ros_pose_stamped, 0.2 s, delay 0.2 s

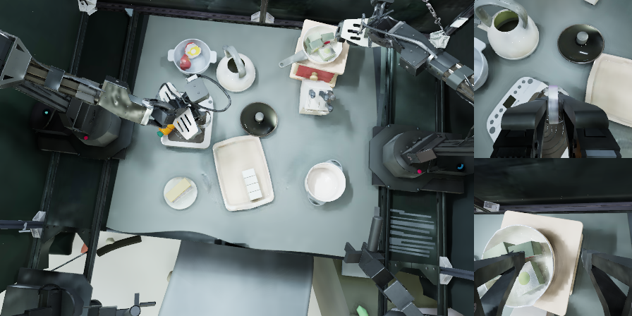R 303 -245 175, 51 23 -83, 7 -97 -23, 62. L 45 150 143, 35 -47 -81, -81 -59 -1, 8. Camera -262 24 1056, 20 1 -98, 10 -99 1
right_pose: {position: {x: 0.3028, y: -0.2447, z: 0.1750}, orientation: {x: -0.956, y: -0.004, z: -0.268, w: 0.119}}
right_gripper: {position: 0.0618}
left_pose: {position: {x: 0.0445, y: 0.1503, z: 0.1426}, orientation: {x: 0.849, y: -0.430, z: 0.275, w: 0.136}}
left_gripper: {position: 0.0084}

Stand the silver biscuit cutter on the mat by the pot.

right_pose: {position: {x: 0.3029, y: -0.2446, z: 0.1752}, orientation: {x: -0.956, y: -0.005, z: -0.268, w: 0.119}}
left_pose: {position: {x: 0.0332, y: 0.0425, z: 0.1439}, orientation: {x: 0.844, y: -0.440, z: 0.273, w: 0.140}}
left_gripper: {position: 0.0000}
